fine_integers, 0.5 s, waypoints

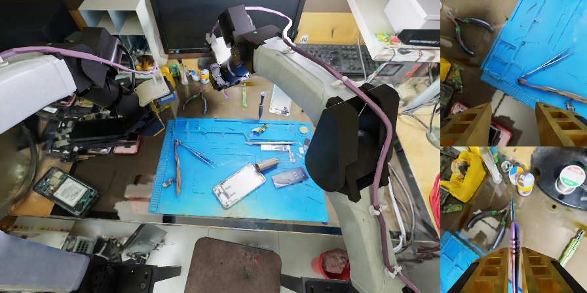R 526 53 100, 43 42 -80, 57 -81 -12, 9. L 364 197 121, 25 -37 -90, -86 -50 -4, 42. Camera 59 3 546, 48 6 -87, 7 -100 -3
52615,5331,9952,-26173,-7781,-7987,897,36444,19739,12096,24928,-14493,6145,4185

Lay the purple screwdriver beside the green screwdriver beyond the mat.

56643,-1119,8864,-27847,-4217,-8089,430,35381,17858,11364,21910,-17487,5119,4206
